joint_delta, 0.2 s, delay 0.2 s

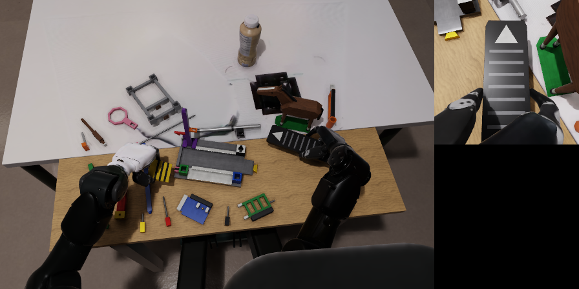R joints -39 11 -38 -6 -97 10 69, 506 -211 49, 23 45 -86, 89 -46 0, 58, tips -1 80 174, -2 152 179, -14 100 120, -32 100 119, -50 102 118. L joints -33 36 -21 -12 44 14 -60, 453 201 70, -6 -25 -97, 98 -22 0, 51, tips -2 90 167, -6 153 175, 7 102 116, 26 106 115, 44 111 111. Camera 117 64 872, 44 -3 -90, -8 -100 0

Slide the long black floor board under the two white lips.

R526504502486521482500455i500500500r500500500 L500500500500500500500452t500500500i500500500
